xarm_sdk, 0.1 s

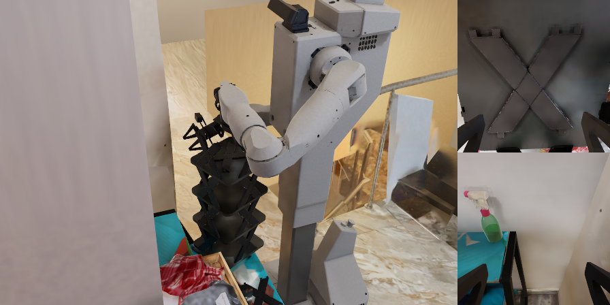R 443 -242 270, 93 1 -36, 0 -100 -2, 89. L 326 -35 389, -11 -4 -99, -42 91 1, 88. Camera 879 1502 1443, -28 -78 -56, -94 34 0
right.set_servo_cartesian([442.9, -241.5, 270.4, -176.4, -68.8, -3.3])
right.set_gripper_position(842)
left.set_servo_cartesian([326.2, -35.4, 389.4, 179.2, -6.5, -155.0])
left.set_gripper_position(832)

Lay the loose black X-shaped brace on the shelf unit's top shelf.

left.set_servo_cartesian([328.0, -36.4, 392.4, 180.0, -6.3, -154.7])
left.set_gripper_position(847)
